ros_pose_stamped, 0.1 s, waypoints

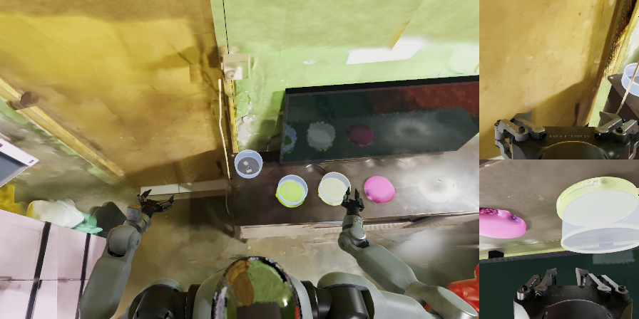R 439 -501 125, 85 -31 -42, 34 94 1, 29. L 421 346 233, 78 -20 -60, -26 -97 0, 102. Camera 35 16 1336, 43 0 -90, -3 -100 -1
right_pose: {position: {x: 0.4388, y: -0.5006, z: 0.1250}, orientation: {x: 0.149, y: 0.829, z: -0.092, w: 0.531}}
right_gripper: {position: 0.0290}
left_pose: {position: {x: 0.4210, y: 0.3462, z: 0.2331}, orientation: {x: 0.886, y: -0.117, z: 0.445, w: 0.057}}
left_gripper: {position: 0.1018}

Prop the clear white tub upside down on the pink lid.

right_pose: {position: {x: 0.4599, y: -0.5093, z: 0.0901}, orientation: {x: 0.151, y: 0.831, z: -0.089, w: 0.528}}
right_gripper: {position: 0.0297}
